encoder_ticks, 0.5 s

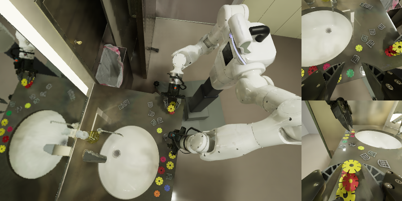R joints -88 -79 59 -118 -14 42 54, 330 169 49, 22 86 -46, 97 -24 1, 40. L joints 95 53 -58 -119 -104 11 -26, 362 351 90, 36 -23 -91, -51 -86 2, 49. Camera 479 437 1071, -3 -31 -95, -100 10 0
1048,1145,2716,705,1891,2529,2667,40,3124,2654,1385,697,863,2172,1749,49

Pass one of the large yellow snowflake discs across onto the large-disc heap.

1089,1189,2687,717,1868,2576,2714,53,3187,2567,1458,853,1013,2058,1633,50
